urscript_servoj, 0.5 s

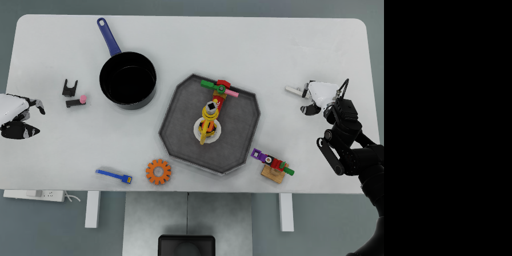R joints 60 -43 7 62 -71 7 -20, 516 -340 7, 6 46 -88, 99 -12 1, 29, tips -54 113 197, -55 178 187, -64 128 153, -84 130 144, -104 131 134. L joints -34 73 -48 -76 91 -30 -26, 401 388 150, -11 -63 -77, 98 -17 0, 40, tips 39 122 193, 43 186 194, 56 131 159, 76 135 150, 96 137 141. Camera 181 -6 993, 24 0 -97, 2 -100 0
servoj([1.0451, -0.7490, 0.1208, 1.0893, -1.2320, 0.1152, -0.3486]) # right
rq_move(180) # right
set_thumb([-0.054, 0.113, 0.197]) # right
set_index([-0.055, 0.178, 0.187]) # right
set_middle([-0.064, 0.128, 0.153]) # right
set_ring([-0.084, 0.130, 0.144]) # right
set_little([-0.104, 0.131, 0.134]) # right
servoj([-0.5914, 1.2693, -0.8414, -1.3331, 1.5796, -0.5199, -0.4618]) # left
rq_move(146) # left
set_thumb([0.039, 0.122, 0.193]) # left
set_index([0.043, 0.186, 0.194]) # left
set_middle([0.056, 0.131, 0.159]) # left
set_ring([0.076, 0.135, 0.150]) # left
set_little([0.096, 0.137, 0.141]) # left

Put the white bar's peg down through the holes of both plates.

servoj([1.0455, -0.5593, 0.1778, 0.7667, -1.1271, 0.1070, -0.4394]) # right
rq_move(167) # right
set_thumb([-0.054, 0.113, 0.196]) # right
set_index([-0.055, 0.177, 0.187]) # right
rq_move(134) # left
